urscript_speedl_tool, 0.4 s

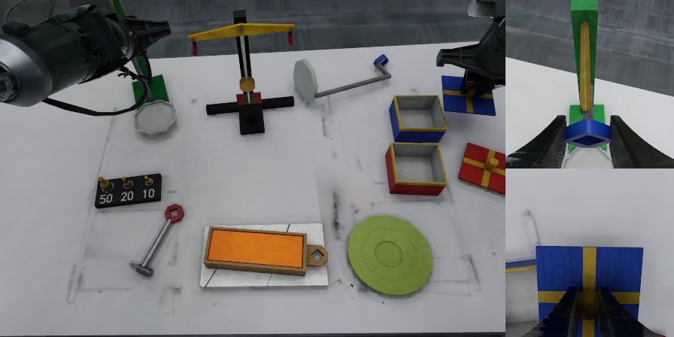R 348 478 443, 4 98 19, 98 0 -20, 14. L -234 360 468, -22 59 78, 96 -1 28, 31. Camera 569, -6 85 52, 100 7 0

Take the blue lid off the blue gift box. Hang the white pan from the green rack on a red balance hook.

speedl(in_tool([0.022, 0.081, 0.082, -0.05, -0.05, 0.20]), a=5) # right
rq_move(255) # right
speedl(in_tool([-0.049, 0.045, -0.049, -0.10, -0.04, 0.08]), a=5) # left
rq_move(200) # left
